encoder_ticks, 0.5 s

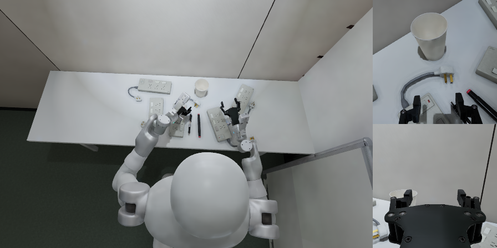R joints 0 21 -13 -103 17 2 4, 550 -147 170, 93 36 9, 35 -93 6, 71. L joints -22 24 25 -114 -34 66 4, 520 94 133, 72 -38 -58, -51 -86 -7, 51. Camera 42 57 1132, 35 2 -94, 10 -99 2
2045,2281,1904,875,2244,2069,2089,71,1795,2322,2332,756,1661,2803,2093,51

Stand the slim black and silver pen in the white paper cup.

2045,2281,1904,875,2244,2069,2089,71,1631,2371,2528,753,780,2755,2940,40
